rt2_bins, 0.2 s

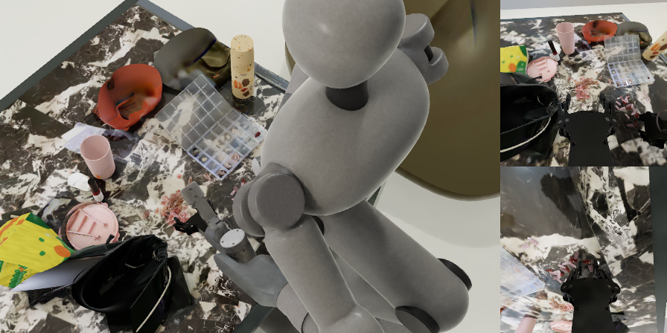R 149 31 22, 0 0 -100, -90 44 0, 29. L 250 220 152, 79 -14 -60, -16 -99 1, 69. Camera -303 614 1665, 31 -35 -89, -75 -67 0

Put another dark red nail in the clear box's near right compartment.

0 130 126 125 128 128 128 148 128 128 128 128 128 128 0
